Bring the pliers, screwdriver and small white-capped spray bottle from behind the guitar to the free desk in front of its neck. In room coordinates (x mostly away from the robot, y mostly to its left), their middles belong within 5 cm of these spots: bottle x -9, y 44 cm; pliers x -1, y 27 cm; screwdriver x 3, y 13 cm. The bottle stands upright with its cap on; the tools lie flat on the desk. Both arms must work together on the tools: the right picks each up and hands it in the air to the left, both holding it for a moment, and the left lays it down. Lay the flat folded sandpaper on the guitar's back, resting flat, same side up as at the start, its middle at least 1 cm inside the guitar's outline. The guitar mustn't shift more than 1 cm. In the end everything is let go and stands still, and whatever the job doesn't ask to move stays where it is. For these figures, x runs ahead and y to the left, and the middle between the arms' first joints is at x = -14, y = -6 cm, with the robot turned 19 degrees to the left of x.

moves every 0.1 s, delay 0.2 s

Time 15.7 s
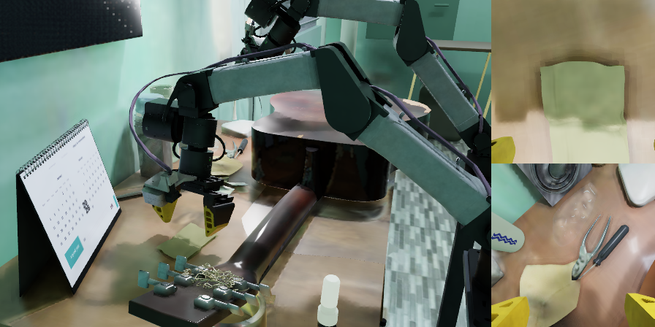C522 R502555542453580538581522554060 L474599427487596477416501554092

R492507512501507503500 L498506502
R485522520502516505500 L497514502
R481537526503524506500 L497522503
R482548525504527505495 L497525502
R485552522504528505495 L499525501
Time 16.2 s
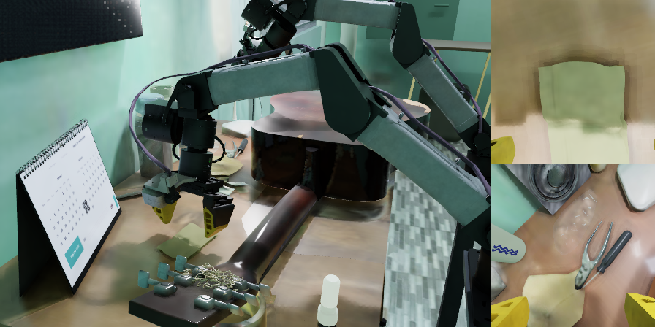C522 R498560546454577544586525545060 L473601428486596477416501554092

R492547514503525504492 L499519501
R496538509504523505494 L499513502
R501533507503520503493 L499508502
R505531506503519502500 L500507501
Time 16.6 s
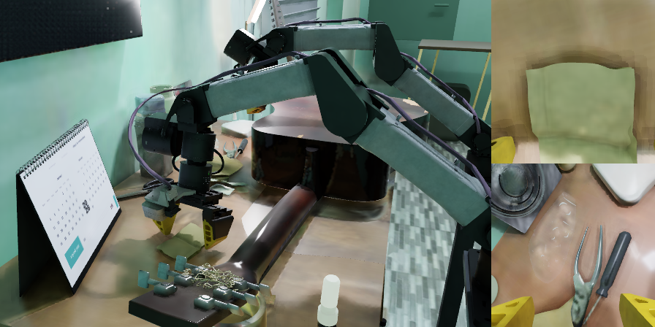C522 R494579550466576556594524524051 L473606428487596477416501554092

R509534505502517500495 L501507501
R513537504501515497500 L502506500
R514537503499513497500 L502506500499500500495
R514538502498512496500 L502505500499500500495
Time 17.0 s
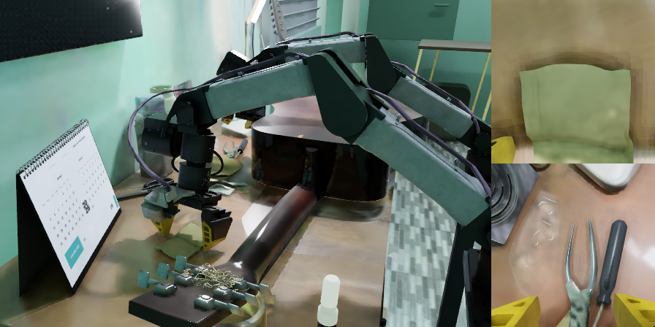C522 R494588550473574562596527510045 L472606428486596477416500554092

R513531502498509496500 L501503500499500500492
R512525502499507496500 L502503500500500499492
R510515502500505496500 L503503500500500499492
R509509502500503497500 L503503500500500499492
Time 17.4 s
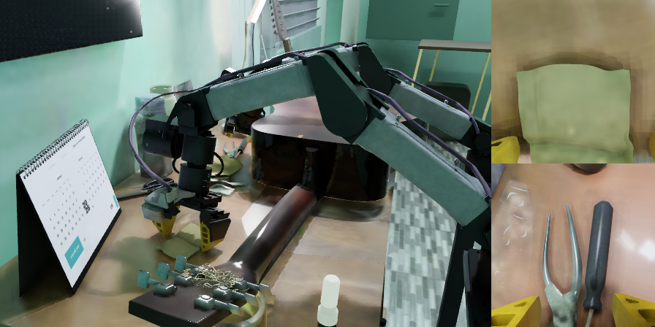C522 R496597551479576562596526501045 L472607428485596476416500554082

R509507502501502496500 L503503500501500499492
R509507502501502496500 L503503500501500498492
R510507502501501495500 L503503501502499498492
R509507502501501495500 L503503501502500498492
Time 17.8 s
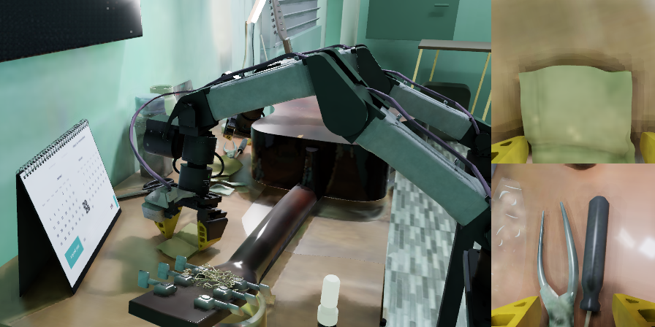C522 R496598551479576562596527499045 L472607428484596475416500554072

R509507501500501495500 L503503501502500498492
R508506501500501496500 L503503502502500498492
R506505501500501497500 L503503502502500498495
R504505500 L503503502502500498495
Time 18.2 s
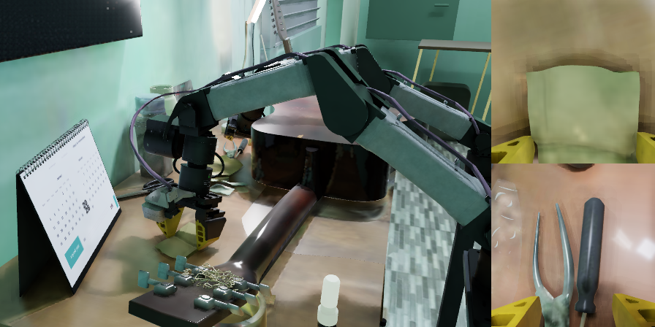C522 R497598551481576563597525498045 L472607428484596475416500554066

R502503500 L503503501502500498506
R501503500 L503503502
R500502500 L503503502
L503503502
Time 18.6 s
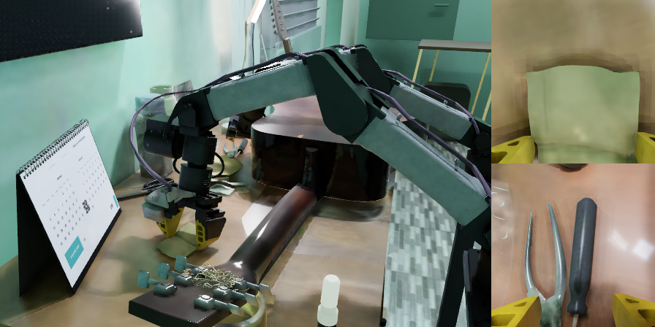C522 R498599551483576563597524498045 L472607428484596475416500554065

L503503502
R499498500 L503503502
R498496500 L503503502
R498496500 L503503502
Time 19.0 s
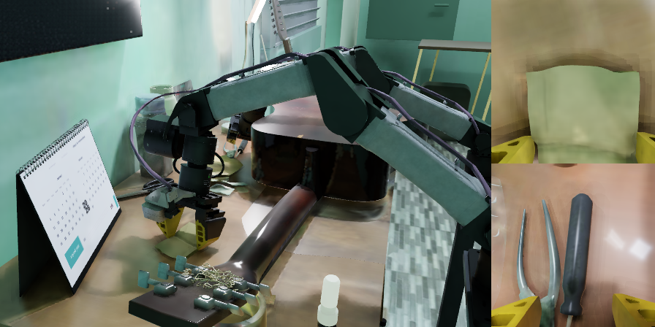C522 R499600551484576563597522498045 L472607428484596475416500554065

R498496500 L503502502
R498496500 L503502502
R498496500 L503503501
R498496501 L503503501
R498496501 L503503502
R498496500 L503503502
R498496500 L503502502
R498498501498499501500 L503495502501503498500
R498500503495498501500 L503488503501505497500
R498506503492497501500 L508468509501513496500
R499513502489496501500 L512448514502521494500
R500516503491497500500 L521430524504528495500
R499518502493497499500 L528416533506533496500
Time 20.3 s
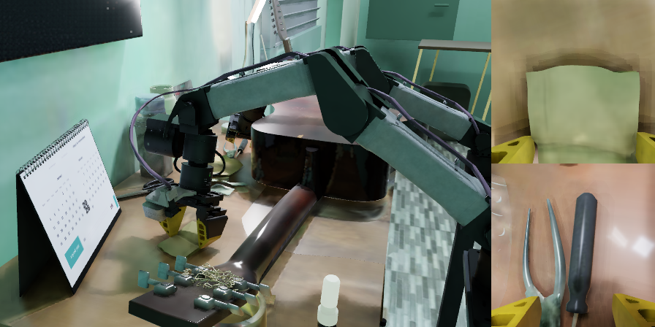C522 R498600551482578560597524497045 L474605429488596477420505559065

R500517499495497498500 L541412539507535497500
R499517496496496498500 L546411543509535498500
R499518497496497498500 L552418543510535499500
R499520497497497498500 L556428541510534500500
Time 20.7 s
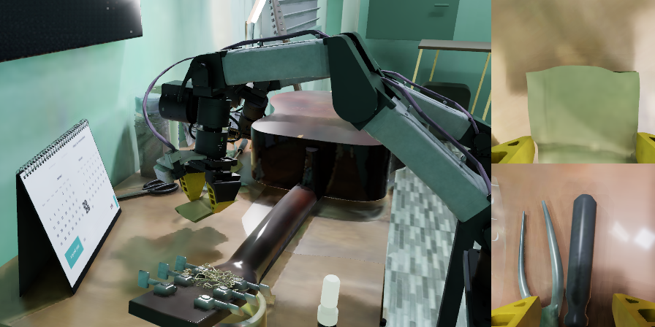C522 R498601553481580557597526496045 L484586440488598486442505582065

R500521497497497497500 L560437540510534501500
R500522497497497497500 L563443541509533502500
R501521497497497496500 L563447542508534504500
R502519497497497496500 L563451543508534506500
